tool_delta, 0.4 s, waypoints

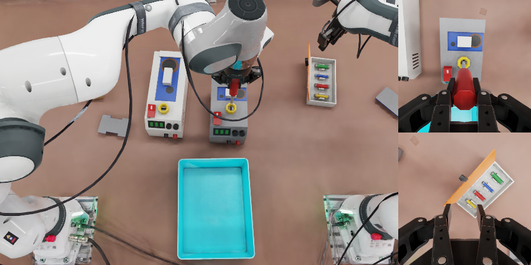R 404 773 561, 0 100 0, 83 0 55, 39. L 95 754 407, 5 100 7, 100 -5 0, 27. Camera 1054, -1 95 32, 100 1 0

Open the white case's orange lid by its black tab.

R500500500500500500501 L495501507501501505473
